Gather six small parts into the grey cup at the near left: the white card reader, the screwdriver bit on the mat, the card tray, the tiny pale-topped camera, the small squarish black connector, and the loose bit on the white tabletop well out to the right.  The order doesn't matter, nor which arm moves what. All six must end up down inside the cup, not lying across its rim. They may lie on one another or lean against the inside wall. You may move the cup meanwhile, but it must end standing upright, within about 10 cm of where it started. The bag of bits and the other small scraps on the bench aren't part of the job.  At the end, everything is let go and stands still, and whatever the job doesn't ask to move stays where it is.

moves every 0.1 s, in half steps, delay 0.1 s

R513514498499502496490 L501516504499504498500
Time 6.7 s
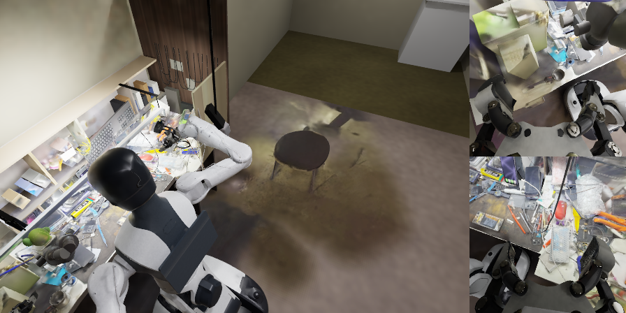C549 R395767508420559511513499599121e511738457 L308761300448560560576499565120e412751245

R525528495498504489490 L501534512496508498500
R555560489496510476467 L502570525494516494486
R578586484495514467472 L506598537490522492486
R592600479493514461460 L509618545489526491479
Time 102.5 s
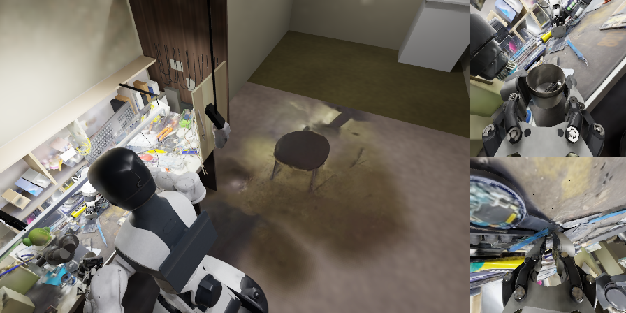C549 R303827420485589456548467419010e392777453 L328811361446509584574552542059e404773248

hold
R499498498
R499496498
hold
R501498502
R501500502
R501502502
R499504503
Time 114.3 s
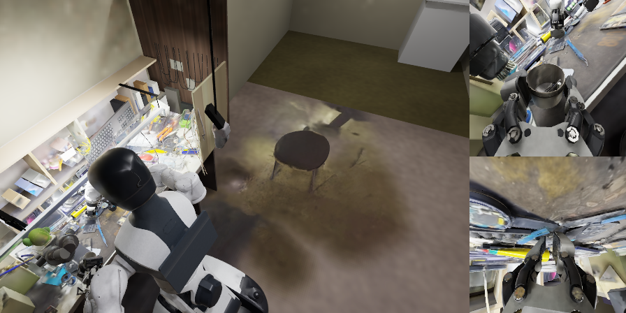C549 R301827422462591482522490403011e399781462 L328811361446509584574552542059e404773248

hold
hold
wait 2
R497500499
R496498498498500501500
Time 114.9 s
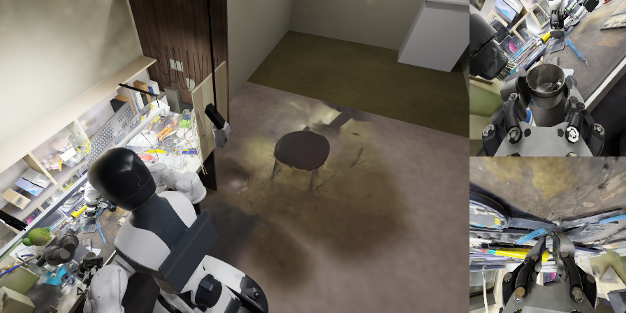C549 R301827422462591483522491403011e399779462 L328811361446509584574552542059e404773248

R496498498
R496498498500502500500
R498500501500510500500
R498500504502516499500
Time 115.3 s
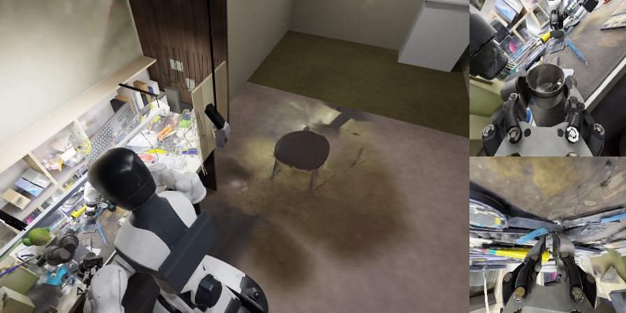C549 R301827422462591483520490402011e398779462 L328811361446509584574552542059e404773248

R499502503501518497500
R501502504501520497500
R499502506501520497500e494486502
R501502504501522497500e494484502
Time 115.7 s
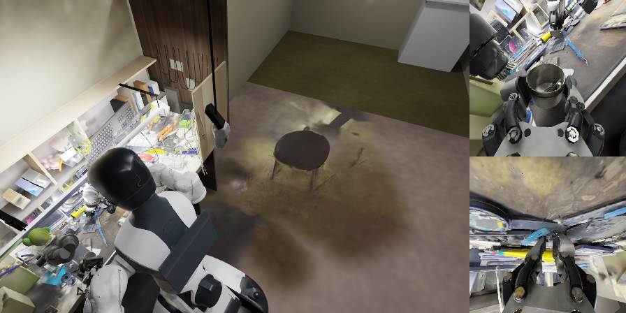C549 R300827423462592489505490401011e398779461 L328811361446509584574552542059e404773248

R501502504502512499500
hold
hold
hold
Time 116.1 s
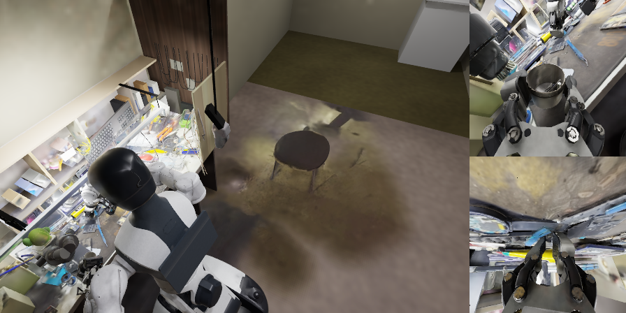C549 R300827424462592492498491400011e397777461 L328811361446509584574552542059e404773248

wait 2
R501500497500500500495
R501500494499500498495
R498500494
R498500497
R498500497
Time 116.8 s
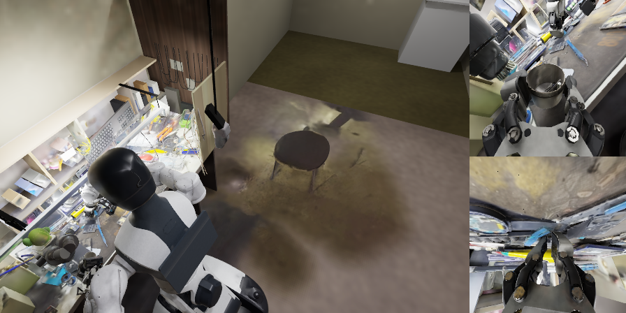C549 R300827424462592492498491400007e397777461 L328811361446509584574552542059e404773248

hold
hold
hold
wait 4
R501500497500500500494
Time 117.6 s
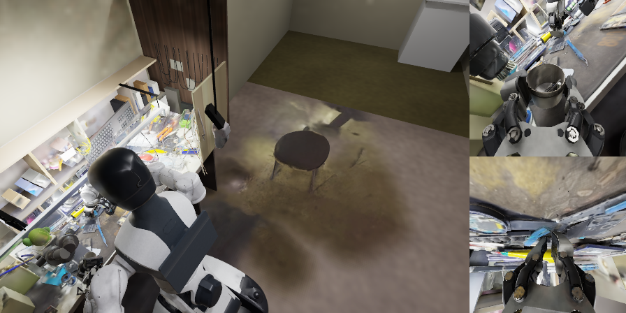C549 R300827424462592492498491400007e397777461 L328811361446509584574552542059e404773248

R501500497500500500494
R501500497500500500494
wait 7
R500498500
R500496500501500504494
R500492500500500507494
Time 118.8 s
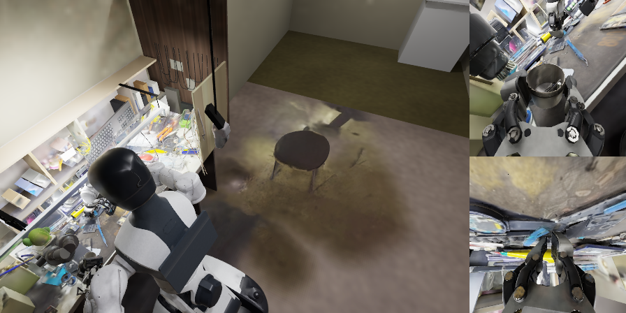C549 R300827423462592492498491400006e397777461 L328811361446509584574552542059e404773248

R499490506501502509494
R498490508
R496492505
R494494506
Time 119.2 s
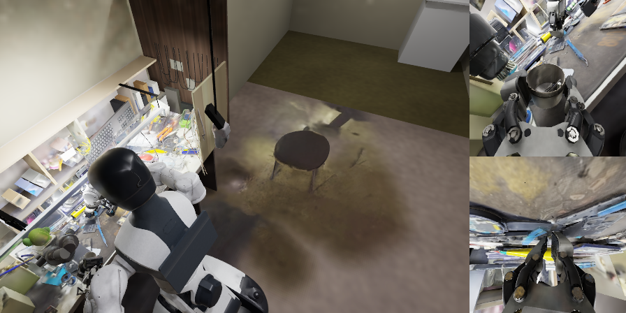C549 R301827423459591492498491400006e398778462 L328811361446509584574552542059e404773248

R494494506
R496494508
R496494508
R496494505
R498496504
R499498503
